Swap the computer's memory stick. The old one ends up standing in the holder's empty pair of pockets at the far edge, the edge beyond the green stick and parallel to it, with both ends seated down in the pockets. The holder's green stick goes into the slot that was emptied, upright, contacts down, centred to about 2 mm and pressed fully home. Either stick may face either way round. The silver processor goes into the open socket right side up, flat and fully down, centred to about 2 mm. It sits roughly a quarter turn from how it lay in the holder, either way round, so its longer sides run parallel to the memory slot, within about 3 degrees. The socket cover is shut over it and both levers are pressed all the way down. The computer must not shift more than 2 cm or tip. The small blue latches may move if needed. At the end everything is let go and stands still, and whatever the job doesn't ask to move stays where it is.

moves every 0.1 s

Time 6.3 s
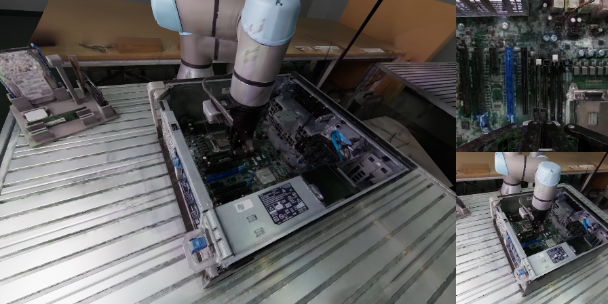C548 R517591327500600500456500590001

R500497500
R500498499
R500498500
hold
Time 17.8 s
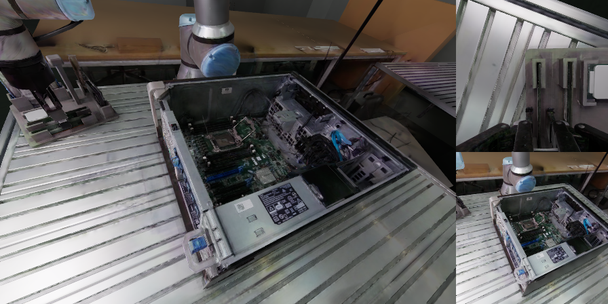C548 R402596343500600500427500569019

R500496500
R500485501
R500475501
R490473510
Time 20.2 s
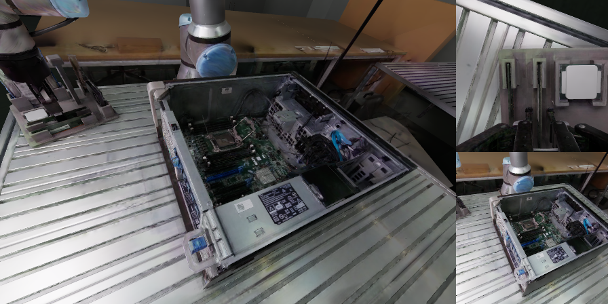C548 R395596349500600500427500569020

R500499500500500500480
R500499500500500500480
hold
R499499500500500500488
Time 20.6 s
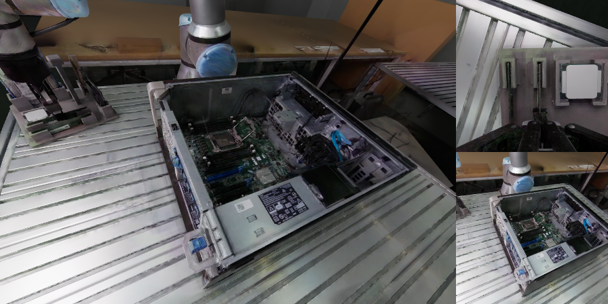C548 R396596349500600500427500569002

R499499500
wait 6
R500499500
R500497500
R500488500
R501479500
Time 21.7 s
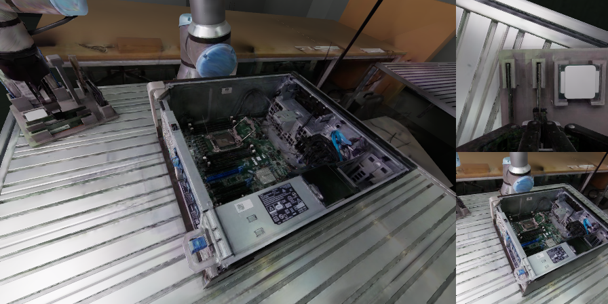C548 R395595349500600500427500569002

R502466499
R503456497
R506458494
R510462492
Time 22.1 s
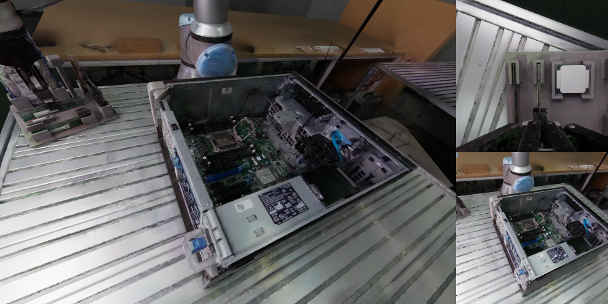C548 R396586348500600500427500569002

R510472491
R510480492
R507488494
R505493496
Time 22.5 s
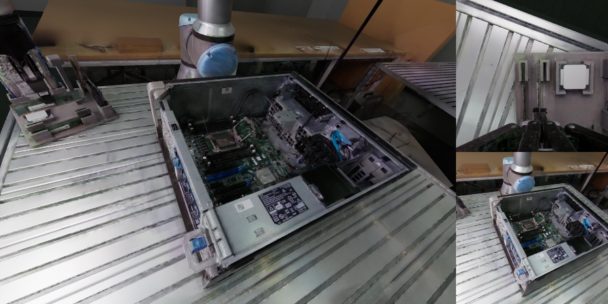C548 R398580346500600500427500569002

R503497498
R502499499
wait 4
R500491500
R500483500
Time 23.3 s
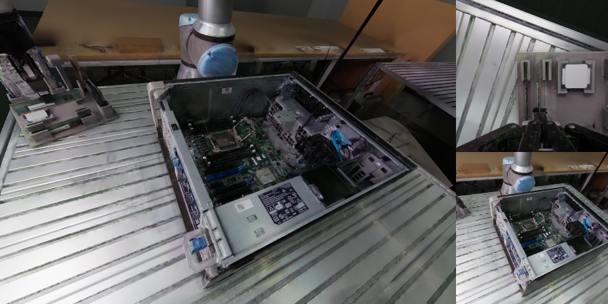C548 R399579346500600500427500569002

R499462500
R499444500
R504424499
R510410498
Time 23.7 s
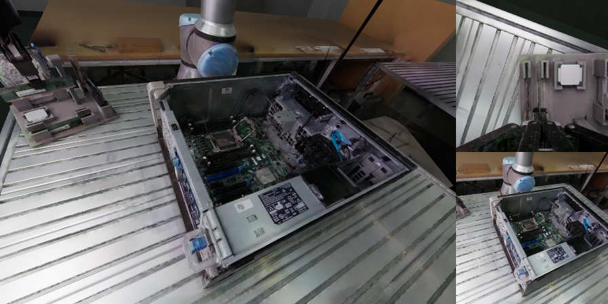C548 R399568346500600500427500569002

R534418494500503500498
R557430491500505500498
R580452487500507500498
R595471485500509500498
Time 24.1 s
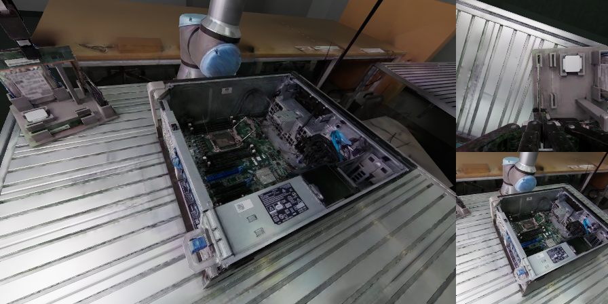C548 R410550344500600500430500571002

R603485483500509500498
R608494483500510500498
R610498483500510500498
R611500483500510500498
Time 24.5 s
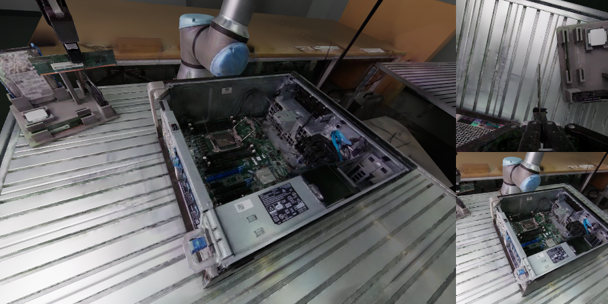C548 R435547339500600500436500577002

R611500483500510499498
R611501483500510499498
R611501483500510499498
R612501483500510500498
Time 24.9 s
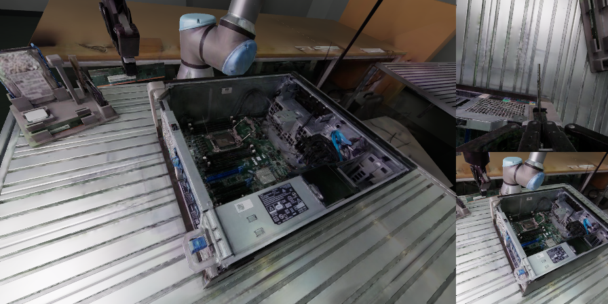C548 R459547335500600500441500581002

R612501483500510500498
R612501483500510500498
R611502483500509500498
R611503482500509500498
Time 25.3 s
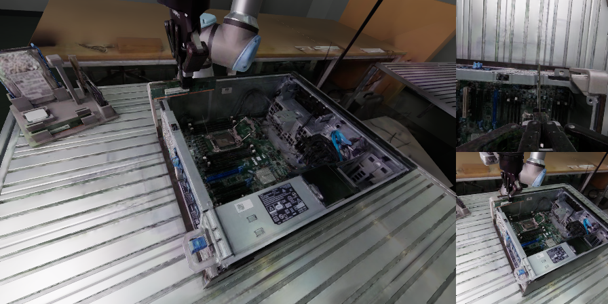C548 R489548331500600500449500586002

R603521484503509502498
R595538485506508503498
R571563490509506505498
R549582493512504506498
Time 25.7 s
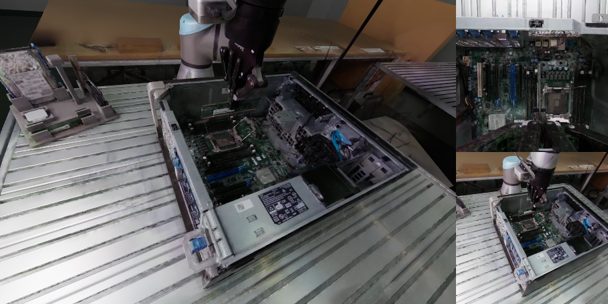C548 R510553327499600503455497589002

R529586497513503506498
R515586500513502506497
R507574501510501505497
R503563502507500504497
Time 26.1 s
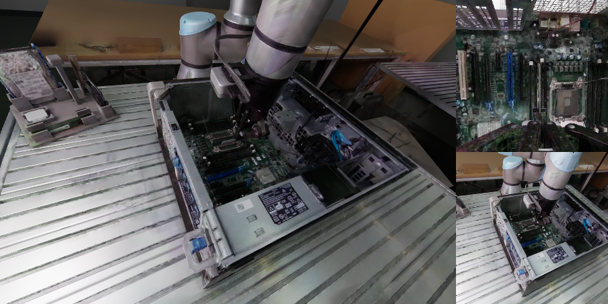C548 R517575326493599514457484589002

R501550502505500502497
R500541501
R500530501
R500523501
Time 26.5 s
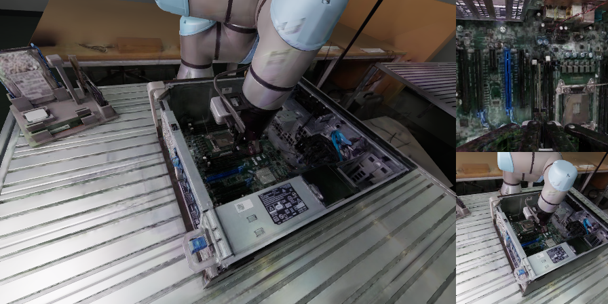C548 R517585327492598517457481588002

R500515501
R500509501
R500506500
R500503500
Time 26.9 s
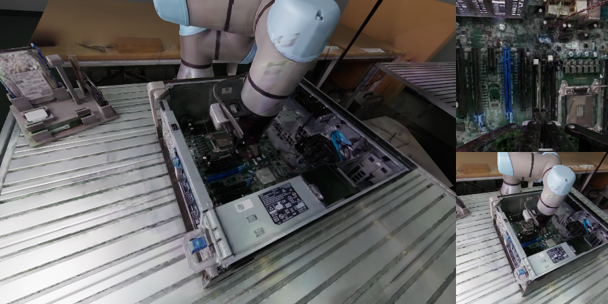C548 R517587327492598517457481588002

R500503500
hold
hold
hold
hold
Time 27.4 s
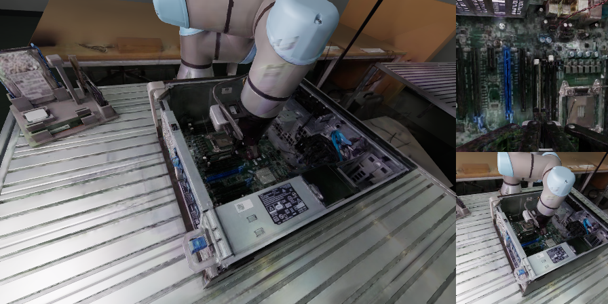C548 R517588327492598518457481588002

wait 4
R500501500
hold
R500502500
R500503500
R500503500
R500503500
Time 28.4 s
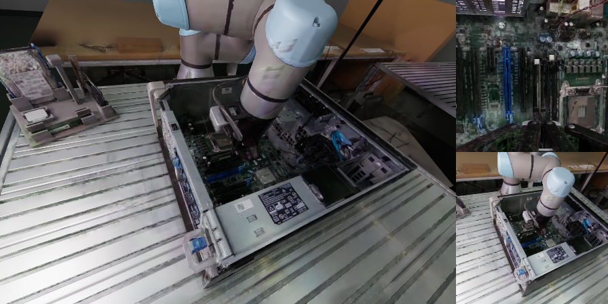C548 R517589327492598517457481588002

R500502500
R500502499
R500502500
R501502500
R501502499
R501502500
R501502500499500500497
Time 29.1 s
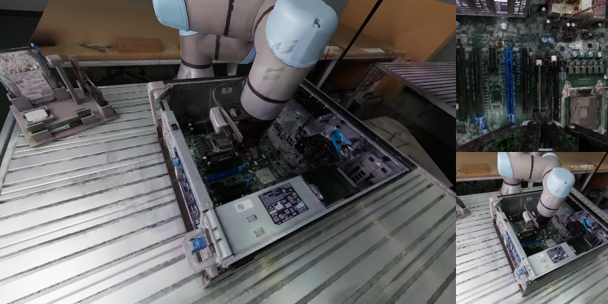C548 R517589326492598517457481588002

R500502501497500499497
R500502501496500498497
R500501502494500497497
R500501502493500496497
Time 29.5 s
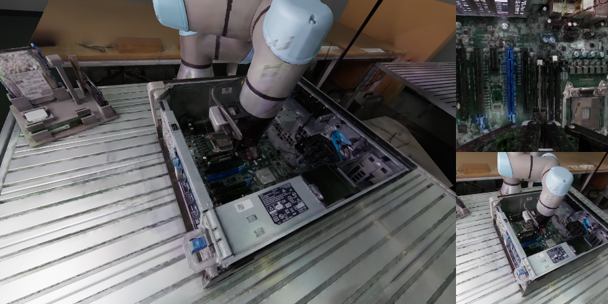C548 R517589326493599515457484589002

R500501502492500496497
R500500503491500496497
R500500503491500496497
R499500503491500496497
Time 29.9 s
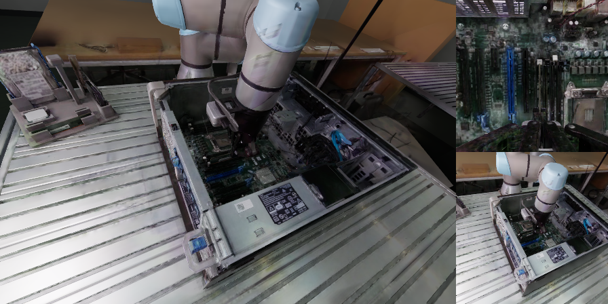C548 R517589326497600507457493590002

R499501503492500496497
R499501502493500497497
R499501502495500498497
R500502502
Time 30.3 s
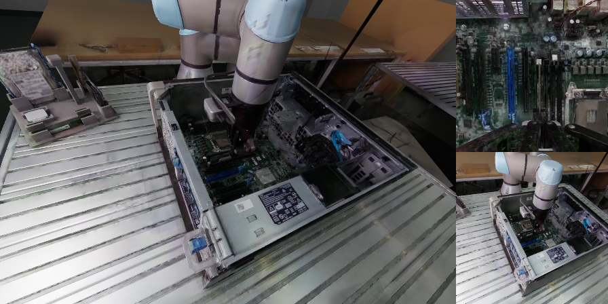C548 R517590327500600501457499590002

R500502501
R500502501
R500502501
R500503501
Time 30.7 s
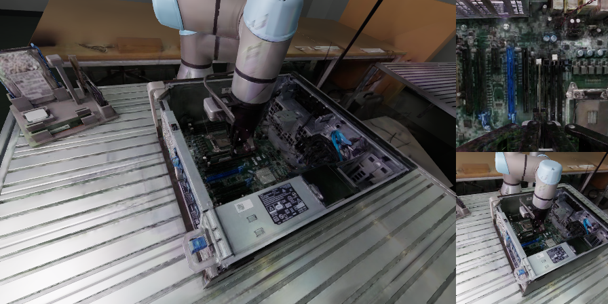C548 R517590327500600499457501590002

R500503501
R500503501
R500503501
R500502501
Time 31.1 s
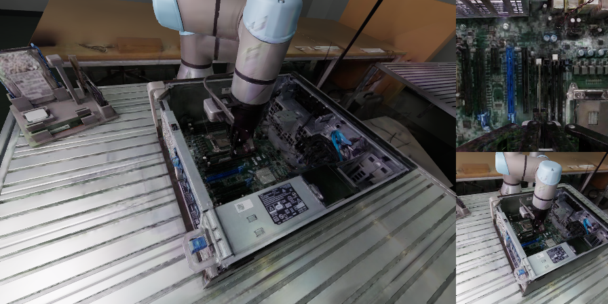C548 R517591327500600499457501590002

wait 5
R500501501
hold
R500502501
R500502501
R500502501
R500503501
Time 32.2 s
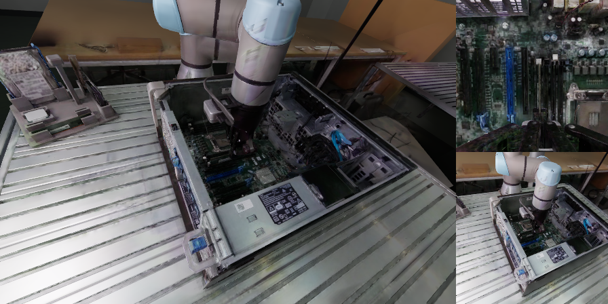C548 R517591327500600499457501590002

R500503501
R500502501
R500502501
R500502502
R500502501
R500502501
R500502502
R500502502
R500502502
R500502502
R500502502
R500502502
R500502501
R500502501
R500502501
R500502501
R500502501501500500514
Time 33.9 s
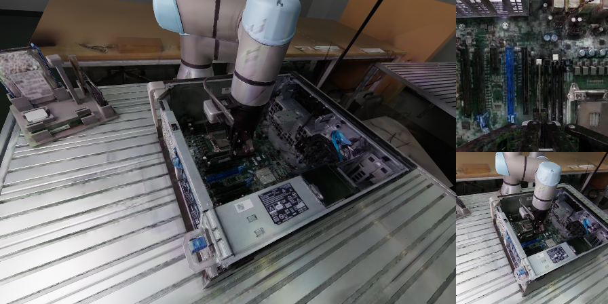C548 R517591327500600499457501590002

R500501501501500500508
R500501502501500500508
R500500501501500500508
R500489500
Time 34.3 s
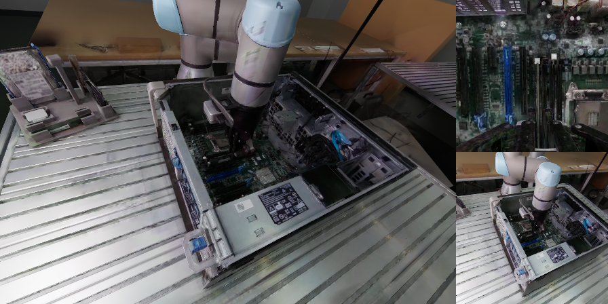C548 R517592327500600500457500590014

R500477499
R500455498
R500435498
R498416498
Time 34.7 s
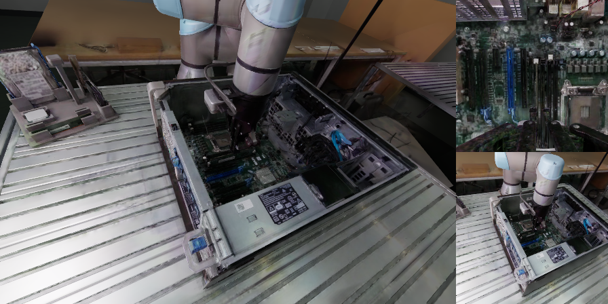C548 R517584327500600501457499590010

R497403499499499500500
R481402503499492500500
R466406506499486500500
R444427510499477500500
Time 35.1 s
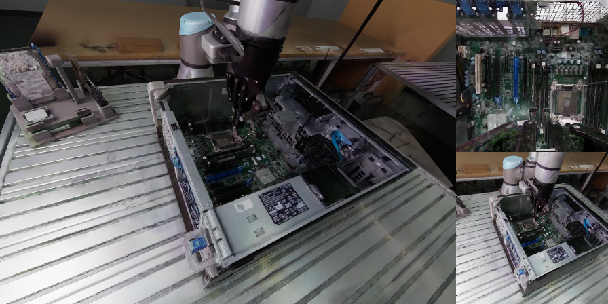C548 R513562328500600500452500588010

R427448513499470500500
R415468515499466500500
R408482516500463500500
R405490517500461500500
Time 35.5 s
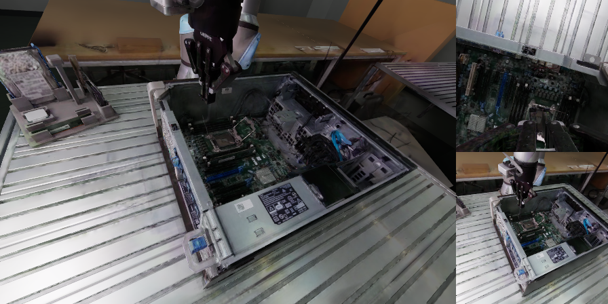C548 R494552330500600500430500572010

R403495518500461500500
R402497518500460500500
R401498518500460500500
R401498518500460500500
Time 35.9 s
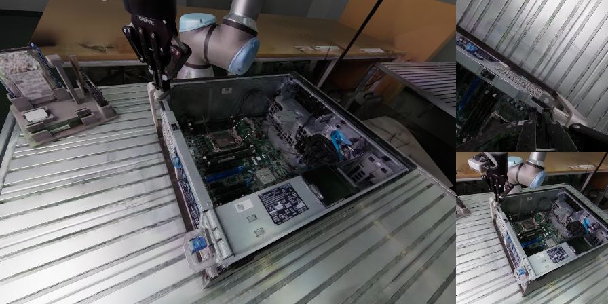C548 R473552334500600500413500549010

R401498518500460500500
R401498518499460500500
R401498518499460500500
R400497517499460500500
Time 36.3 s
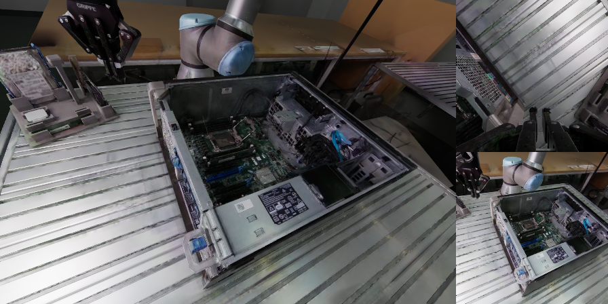C548 R447552338501600500401501513010

R400497517499460500500
R400497517500460500500
R400498518500460501500
R400498518500460501500
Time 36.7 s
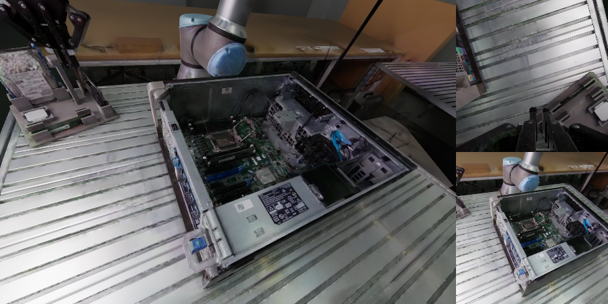C548 R423552342501600500402501480010

R400498518500461501500
R399498518500461501500
R399498518500460500500
R404513517500462500500
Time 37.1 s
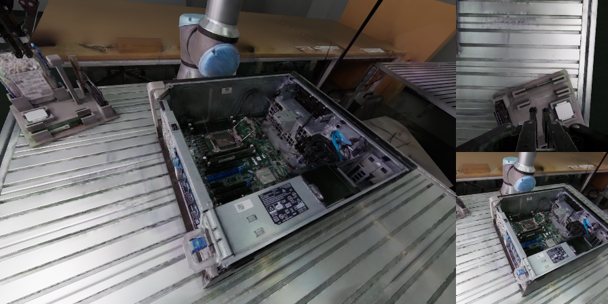C548 R400552346501600500414501449010

R410527516500464500500
R432551512499473500500
R452569508499481500500
R471573505499489501500
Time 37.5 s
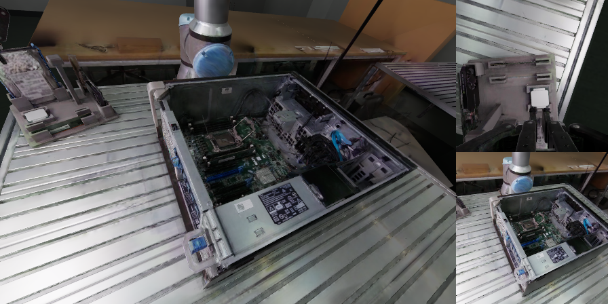C548 R383560348501600500428501431010

R485571503500494500500
R493557502
R497545501
R498531501
